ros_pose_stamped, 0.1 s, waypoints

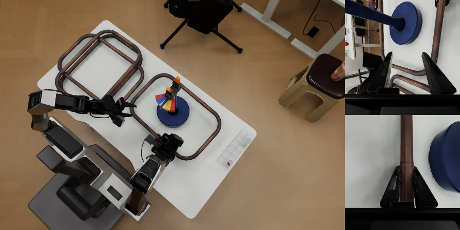R 330 -196 33, 31 67 -68, 93 -6 36, 20. L 333 -44 180, 58 -57 -59, -70 1 -71, 52. Camera 120 -469 1435, 24 19 -95, 62 -78 0
right_pose: {position: {x: 0.3302, y: -0.1958, z: 0.0329}, orientation: {x: -0.620, y: -0.673, z: -0.383, w: 0.125}}
right_gripper: {position: 0.0201}
left_pose: {position: {x: 0.3334, y: -0.0439, z: 0.1804}, orientation: {x: -0.539, y: 0.709, z: -0.451, w: 0.065}}
left_gripper: {position: 0.0520}

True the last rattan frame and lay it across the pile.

right_pose: {position: {x: 0.3505, y: -0.2052, z: 0.0929}, orientation: {x: -0.552, y: -0.695, z: -0.458, w: 0.051}}
right_gripper: {position: 0.0000}
left_pose: {position: {x: 0.3329, y: -0.0439, z: 0.1804}, orientation: {x: -0.539, y: 0.709, z: -0.450, w: 0.065}}
left_gripper: {position: 0.0516}
